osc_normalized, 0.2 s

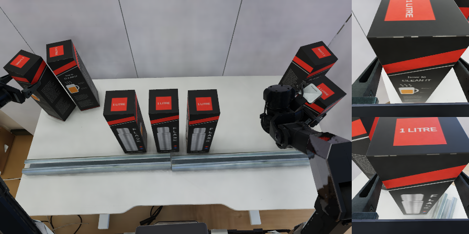R 405 -431 259, 48 -84 -27, -87 -49 0, 96. L 543 492 254, 88 -40 -26, -42 -91 -1, 97. Camera 21 -11 891, 49 0 -87, -3 -100 -1

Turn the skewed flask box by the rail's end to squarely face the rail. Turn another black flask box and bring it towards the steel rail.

[0.032, -0.057, -0.011, 0.000, 0.000, 0.000, -1.00, 0.059, -0.027, -0.003, 0.000, 0.000, 0.000, -1.00]
